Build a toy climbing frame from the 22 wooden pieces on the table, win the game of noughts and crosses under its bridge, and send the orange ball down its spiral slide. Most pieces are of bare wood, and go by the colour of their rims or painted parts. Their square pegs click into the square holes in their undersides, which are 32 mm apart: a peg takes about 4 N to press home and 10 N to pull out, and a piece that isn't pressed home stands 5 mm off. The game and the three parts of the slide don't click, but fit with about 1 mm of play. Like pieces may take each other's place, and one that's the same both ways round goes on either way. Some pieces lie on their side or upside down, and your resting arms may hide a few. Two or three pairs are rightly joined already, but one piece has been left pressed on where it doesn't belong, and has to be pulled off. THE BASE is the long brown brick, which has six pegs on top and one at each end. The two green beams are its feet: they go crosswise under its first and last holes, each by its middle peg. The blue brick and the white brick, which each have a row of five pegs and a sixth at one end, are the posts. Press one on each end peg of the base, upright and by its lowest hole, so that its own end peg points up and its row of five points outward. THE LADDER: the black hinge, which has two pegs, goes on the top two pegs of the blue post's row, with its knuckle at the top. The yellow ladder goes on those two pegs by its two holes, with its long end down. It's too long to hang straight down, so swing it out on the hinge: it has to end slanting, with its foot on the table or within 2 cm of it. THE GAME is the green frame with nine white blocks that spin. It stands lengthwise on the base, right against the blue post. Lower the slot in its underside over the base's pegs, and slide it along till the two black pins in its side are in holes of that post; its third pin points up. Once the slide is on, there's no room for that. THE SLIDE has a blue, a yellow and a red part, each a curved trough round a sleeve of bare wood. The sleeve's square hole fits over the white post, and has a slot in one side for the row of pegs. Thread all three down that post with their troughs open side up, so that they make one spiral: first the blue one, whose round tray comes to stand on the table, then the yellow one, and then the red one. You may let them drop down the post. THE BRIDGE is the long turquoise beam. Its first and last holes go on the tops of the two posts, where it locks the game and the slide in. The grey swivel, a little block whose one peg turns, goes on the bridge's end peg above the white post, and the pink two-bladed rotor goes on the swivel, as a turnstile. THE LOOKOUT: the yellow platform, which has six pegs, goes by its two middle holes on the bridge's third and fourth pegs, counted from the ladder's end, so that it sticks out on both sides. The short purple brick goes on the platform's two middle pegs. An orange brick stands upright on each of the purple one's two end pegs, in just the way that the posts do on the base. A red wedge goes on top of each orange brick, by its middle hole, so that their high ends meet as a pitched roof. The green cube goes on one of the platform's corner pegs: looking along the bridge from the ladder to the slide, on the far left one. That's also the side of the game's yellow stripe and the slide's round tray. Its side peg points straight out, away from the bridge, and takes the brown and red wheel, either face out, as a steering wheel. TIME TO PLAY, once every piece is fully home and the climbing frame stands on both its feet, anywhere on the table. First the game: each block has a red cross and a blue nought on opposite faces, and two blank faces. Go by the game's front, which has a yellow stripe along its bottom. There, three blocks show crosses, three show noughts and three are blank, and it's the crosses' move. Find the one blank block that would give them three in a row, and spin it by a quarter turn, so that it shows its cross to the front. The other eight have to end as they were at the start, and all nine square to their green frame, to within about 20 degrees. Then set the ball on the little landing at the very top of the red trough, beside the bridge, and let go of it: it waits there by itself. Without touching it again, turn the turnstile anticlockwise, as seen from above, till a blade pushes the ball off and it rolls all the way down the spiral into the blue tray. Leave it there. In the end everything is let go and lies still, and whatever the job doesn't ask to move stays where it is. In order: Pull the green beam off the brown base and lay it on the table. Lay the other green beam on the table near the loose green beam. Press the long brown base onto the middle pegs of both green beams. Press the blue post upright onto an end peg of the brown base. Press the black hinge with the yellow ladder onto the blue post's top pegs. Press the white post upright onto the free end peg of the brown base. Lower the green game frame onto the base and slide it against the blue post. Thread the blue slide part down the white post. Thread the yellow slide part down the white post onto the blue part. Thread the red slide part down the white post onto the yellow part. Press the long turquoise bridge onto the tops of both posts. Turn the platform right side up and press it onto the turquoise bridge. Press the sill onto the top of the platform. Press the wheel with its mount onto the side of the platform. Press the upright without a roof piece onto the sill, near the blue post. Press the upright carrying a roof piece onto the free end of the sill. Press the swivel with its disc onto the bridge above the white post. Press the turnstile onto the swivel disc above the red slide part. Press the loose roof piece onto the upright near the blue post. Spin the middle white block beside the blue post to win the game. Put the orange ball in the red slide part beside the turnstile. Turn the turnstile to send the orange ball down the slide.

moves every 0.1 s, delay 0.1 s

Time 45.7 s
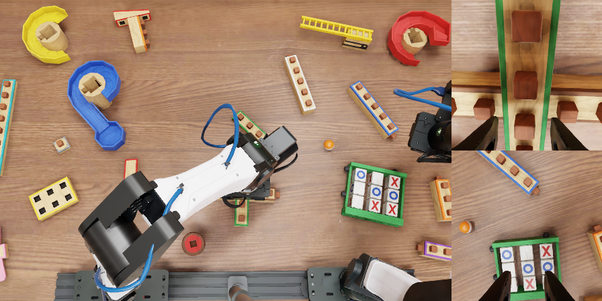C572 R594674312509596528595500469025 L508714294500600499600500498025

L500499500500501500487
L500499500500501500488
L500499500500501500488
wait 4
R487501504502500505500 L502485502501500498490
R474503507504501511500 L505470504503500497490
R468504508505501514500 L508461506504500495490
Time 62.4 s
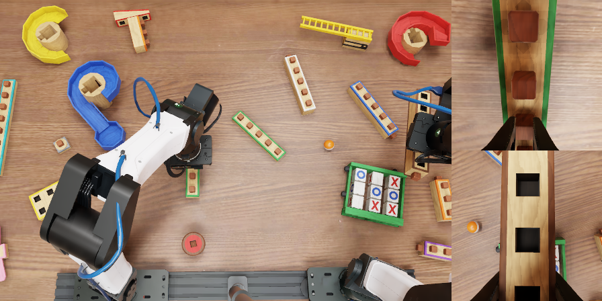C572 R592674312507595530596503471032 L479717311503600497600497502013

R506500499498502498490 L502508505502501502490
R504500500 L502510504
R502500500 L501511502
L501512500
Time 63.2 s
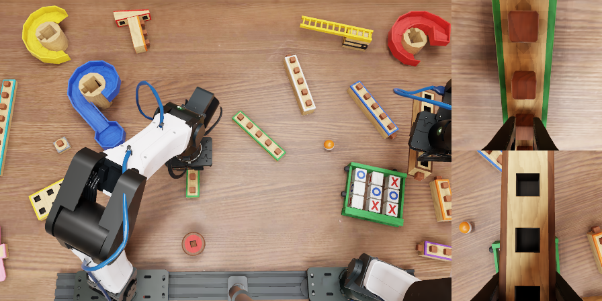C572 R594674312509596528595500470032 L479721311503600498600497502013

L501503502
L501503502
L501503502
L501503501
L501502501
hold
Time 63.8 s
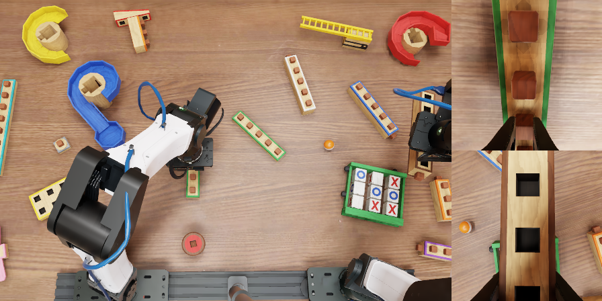C572 R594674312509596528595500469032 L479721312501600498600499501013

hold
hold
hold
L500500500500499500521
L500500500500499500521
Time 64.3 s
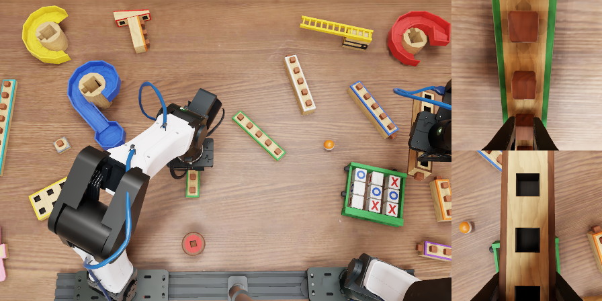C572 R594674312509596528595500469032 L479722312501600499600499501015

L500500500500499500516
hold
hold
hold
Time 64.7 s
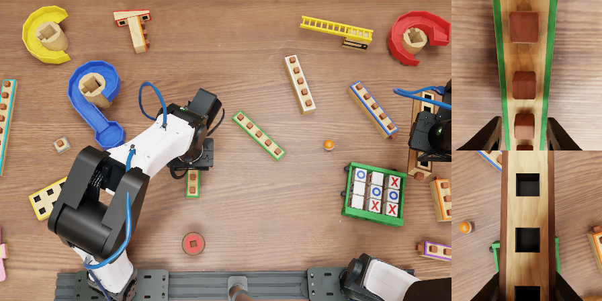C572 R594674312509596528595500469032 L479722312500600499600500501032

L503480505502499498500
L505460509505500497500
L514455520504493497500
L522455530504487497500
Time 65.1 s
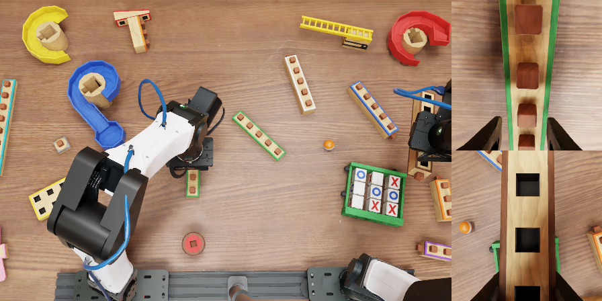C572 R594674312509596528595500469032 L479718312500600497600500502032

L529467535504481498500
L530482533501478499500
L522492522500481499500
L522492523500479499523
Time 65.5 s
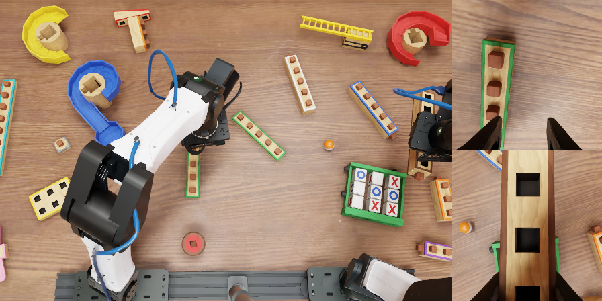C572 R594674312509596528595500469032 L488708322501600501598498518032

L525489525500477499523
L521490522501482499510
L522493520501481499500
L524493521500478499500
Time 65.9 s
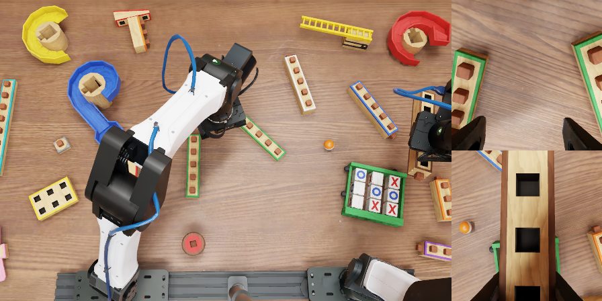C572 R594674312509596528595500469032 L495707330501600501593498536055

L530495524501475499500
L530498522500474499500
L520498514500480499500
L517500512500481499500
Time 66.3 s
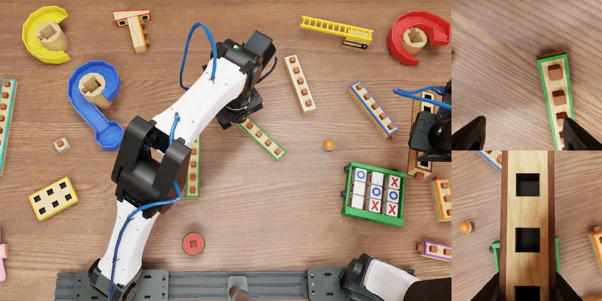C572 R594674312509596528595500469032 L505707337502600501583498555055

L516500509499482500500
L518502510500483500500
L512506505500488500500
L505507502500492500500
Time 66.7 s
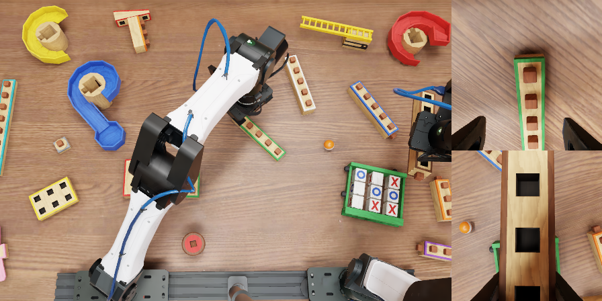C572 R594674312509596528595500469032 L510708340501600501573498568055

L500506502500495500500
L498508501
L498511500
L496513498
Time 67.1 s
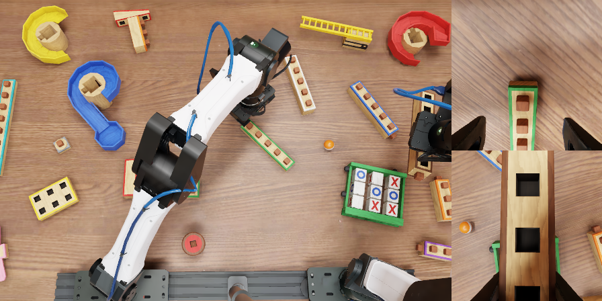C572 R594674312509596528595500469032 L511710340502600501569498572055

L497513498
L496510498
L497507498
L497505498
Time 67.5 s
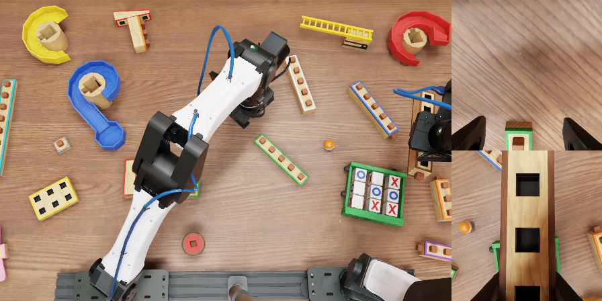C572 R594674312509596528595500469032 L511712340502600501569498572055

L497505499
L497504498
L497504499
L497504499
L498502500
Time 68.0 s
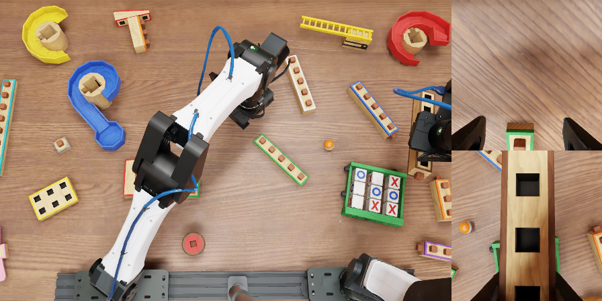C572 R594674312509596528595500469032 L511713340501600501569499572055

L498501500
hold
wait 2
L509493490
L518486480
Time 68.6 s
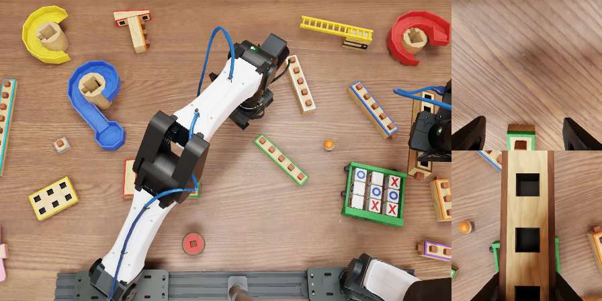C572 R594674312509596528595500469032 L511714339501600500569499572055

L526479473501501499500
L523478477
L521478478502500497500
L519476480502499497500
